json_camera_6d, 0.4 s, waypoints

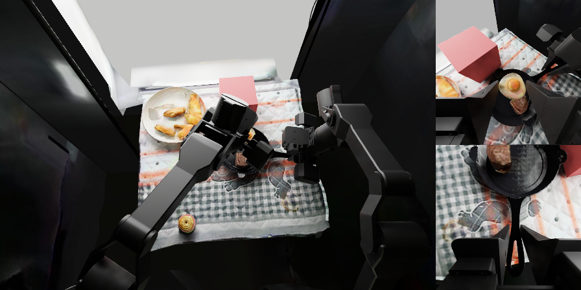R 205 30 785, -36 34 87, 12 -90 41, 17. L 72 -28 727, 44 -17 88, 77 58 -27, 47. Camera 765, -1 -41 -91
{"right": {"position": [0.205, 0.030, 0.785], "rotation": [-0.926, -0.253, -0.280, 0.124, -0.905, 0.408], "gripper": 0.017}, "left": {"position": [0.072, -0.028, 0.727], "rotation": [0.467, -0.796, -0.386, 0.766, 0.582, -0.272], "gripper": 0.047}}

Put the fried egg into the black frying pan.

{"right": {"position": [0.205, 0.030, 0.785], "rotation": [-0.926, -0.253, -0.280, 0.123, -0.904, 0.408], "gripper": 0.000}, "left": {"position": [0.090, -0.009, 0.793], "rotation": [0.485, -0.786, -0.384, 0.752, 0.599, -0.275], "gripper": 0.045}}
